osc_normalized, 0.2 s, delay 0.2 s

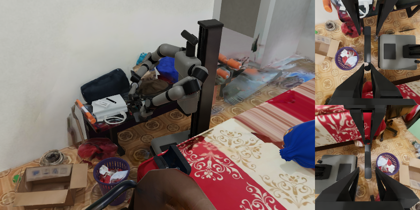R 360 -9 259, 0 72 -69, 100 0 1, 41. L 361 86 257, 1 -50 -87, -100 -1 0, 16. Camera 763 1490 1386, -29 -77 -56, -94 35 0

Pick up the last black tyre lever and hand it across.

[0.016, -0.268, -0.042, 0.014, 0.009, -0.234, 0.07, -0.014, 0.226, 0.049, 0.030, 0.013, 0.009, 1.00]
